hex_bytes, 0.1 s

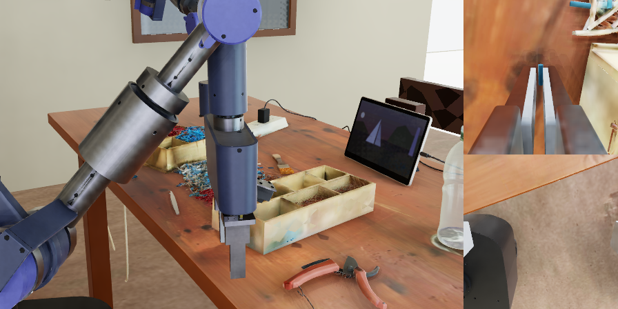R 2 342 659, 3 100 1, 15 1 -99, 90. L -20 418 1432, 0 100 1, -65 0 -76, 4. Camera 452, 0 30 95, 100 -1 0

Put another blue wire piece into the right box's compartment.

8008008008008008000157FF8017B4800800800FFF
